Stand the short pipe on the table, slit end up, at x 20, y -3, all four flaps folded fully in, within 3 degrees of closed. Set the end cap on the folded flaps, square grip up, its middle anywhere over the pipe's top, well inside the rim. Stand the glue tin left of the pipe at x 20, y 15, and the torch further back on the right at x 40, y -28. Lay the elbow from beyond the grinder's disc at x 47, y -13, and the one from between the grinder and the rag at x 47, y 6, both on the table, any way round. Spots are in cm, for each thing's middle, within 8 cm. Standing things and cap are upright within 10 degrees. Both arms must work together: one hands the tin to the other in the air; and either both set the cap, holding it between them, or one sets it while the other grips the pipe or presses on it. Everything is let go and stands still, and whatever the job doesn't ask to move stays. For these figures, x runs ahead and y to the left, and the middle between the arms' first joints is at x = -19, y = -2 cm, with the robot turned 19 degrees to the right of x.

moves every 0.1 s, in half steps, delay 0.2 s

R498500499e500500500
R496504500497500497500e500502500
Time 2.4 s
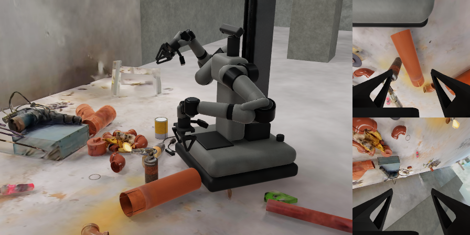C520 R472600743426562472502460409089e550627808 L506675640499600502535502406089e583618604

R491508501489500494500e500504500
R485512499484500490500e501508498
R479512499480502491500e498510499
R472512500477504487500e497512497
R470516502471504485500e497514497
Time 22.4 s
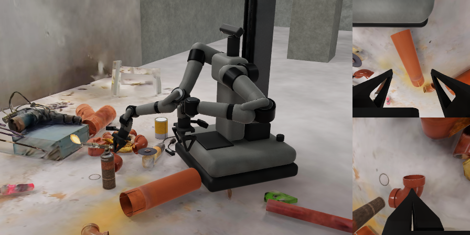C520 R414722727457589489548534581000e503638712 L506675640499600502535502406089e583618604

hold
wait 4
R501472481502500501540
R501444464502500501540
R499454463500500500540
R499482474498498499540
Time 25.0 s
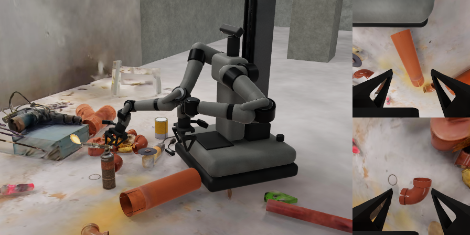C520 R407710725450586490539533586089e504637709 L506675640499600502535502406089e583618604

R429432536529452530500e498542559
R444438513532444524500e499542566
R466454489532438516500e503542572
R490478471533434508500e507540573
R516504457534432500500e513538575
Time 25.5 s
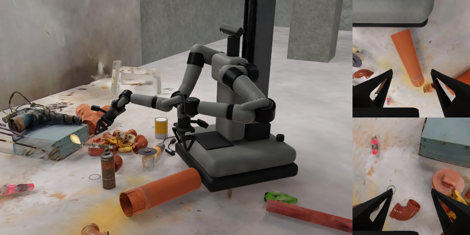C520 R389693730435575485493514599089e503646723 L506675640499600502535502406089e583618604

R543530448534432493500e517534575
R568552448533434485500e520530573
R587570455532438478500e521524570
R597576468529444474500e521520563
R597574478526454476500e520514554
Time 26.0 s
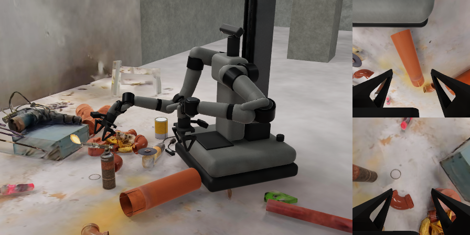C520 R396695717449581472442490581089e505654739 L506675640499600502535502406089e583618604

R589564490521462478500e517510547
R572550497515472482500e515506535
R544528503510484489500e509504522
R516510502504494495500e503500510
R503498497
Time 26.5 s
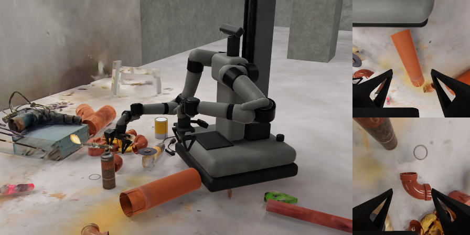C520 R419713711477595477413491549089e510657751 L506675640499600502535502406089e583618604

R501498496
R501498496
R501498496
R501496498
R501498498
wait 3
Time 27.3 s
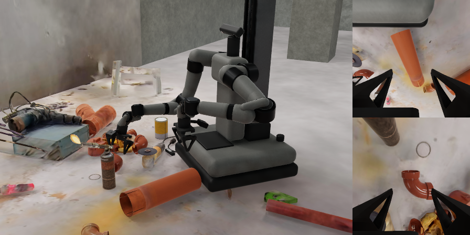C520 R420713711479595478413492548089e510657751 L506675640499600502535502406089e583618604

R495528490497500501500
R492556482
R494554481497500501500
R496544477497498503500
R487536483
R491538484
R490526486
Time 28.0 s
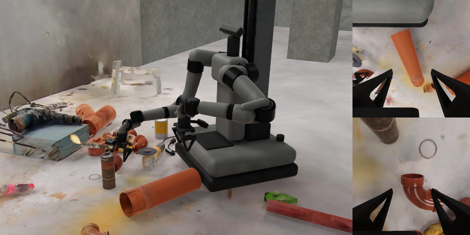C520 R419725709478595477412492547089e510658746 L506675640499600502535502406089e583618604

R485512484
R484508486
R490510488
R489508490
R489508490
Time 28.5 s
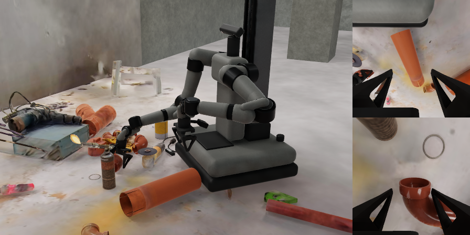C520 R419732707479595477412492547089e508656742 L506675640499600502535502406089e583618604

R489506490
R489506490
R491502490
R494496493
R495496496
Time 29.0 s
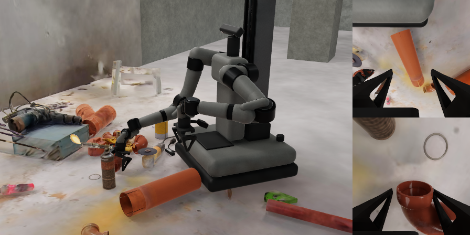C520 R418735706479595477412492547089e506655739 L506675640499600502535502406089e583618604

R497498497
R497498497
R497498497
R497498497
R497498497
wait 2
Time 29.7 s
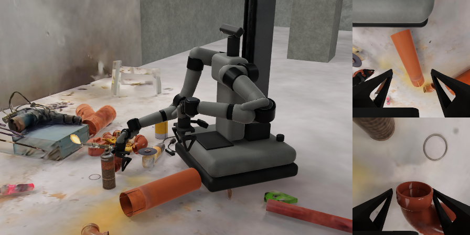C520 R417735706478595477412492547089e506654739 L506675640499600502535502406089e583618604

hold
hold
R498498499499500502460
R498498499499500502460
R500478500498500499460
R501456503500500500460
